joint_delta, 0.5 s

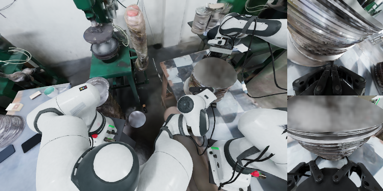R joints -40 73 64 -81 -41 80 -142, 523 -283 30, -65 13 -75, 16 99 3, 90. L joints 45 -71 -121 -113 -125 160 12, 269 -267 19, 45 -51 -73, -21 -86 47, 1. Camera -99 -9 708, 46 19 -87, 21 -97 -10

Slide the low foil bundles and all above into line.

R479494501456510496510500 L498499500499500507498499
